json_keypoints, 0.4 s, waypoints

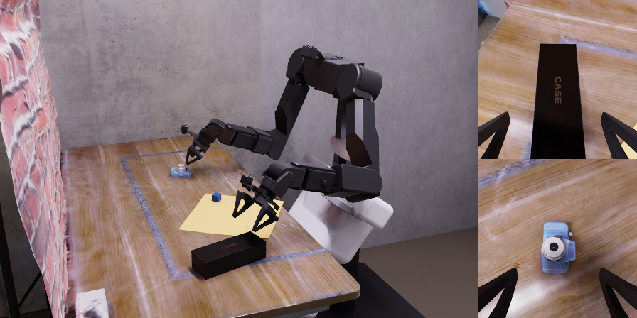R 504 -227 81, 53 -28 -80, -46 -89 1, 89. L 525 458 123, 70 16 -70, 23 -97 1, 98. Camera 1004 1678 791, -33 -88 -34, -94 35 0
{"right": {"points": [440.0, -193.6, 176.5, 528.7, -179.1, 80.1, 478.7, -275.8, 81.1]}, "left": {"points": [441.3, 438.7, 206.5, 539.2, 400.2, 123.7, 511.6, 515.3, 122.3]}}

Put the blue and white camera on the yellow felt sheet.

{"right": {"points": [443.9, -199.7, 174.4, 532.8, -184.9, 77.9, 481.2, -281.7, 77.9]}, "left": {"points": [435.1, 440.2, 203.9, 532.1, 401.9, 119.6, 504.2, 518.3, 119.5]}}
